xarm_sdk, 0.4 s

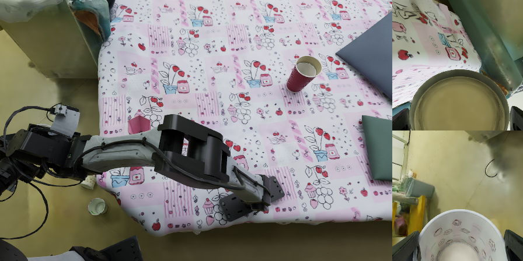R 370 251 573, 78 35 -52, -16 -69 -70, 71. L 361 285 545, 70 -54 -47, 71 55 43, 83. Camera 5 19 1161, 35 -23 -91, -39 -92 8
right.set_servo_cartesian([370.2, 250.7, 572.6, -126.4, -29.1, -46.2])
right.set_gripper_position(610)
left.set_servo_cartesian([361.1, 284.9, 544.7, 137.4, 50.6, 92.3])
left.set_gripper_position(718)

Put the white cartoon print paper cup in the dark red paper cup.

right.set_servo_cartesian([374.6, 227.7, 593.2, -126.4, -29.4, -46.5])
right.set_gripper_position(598)
left.set_servo_cartesian([337.4, 302.8, 559.6, 136.3, 49.0, 89.1])
left.set_gripper_position(800)
